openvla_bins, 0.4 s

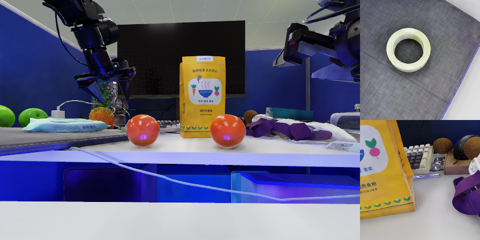R 230 -98 315, -17 4 98, 97 20 16, 88. L -197 -63 492, 14 82 56, 99 -8 -14, 78. Camera 66, -1 -100 -1

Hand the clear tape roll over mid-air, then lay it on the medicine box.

128 128 128 128 128 128 255 137 147 154 105 129 139 209
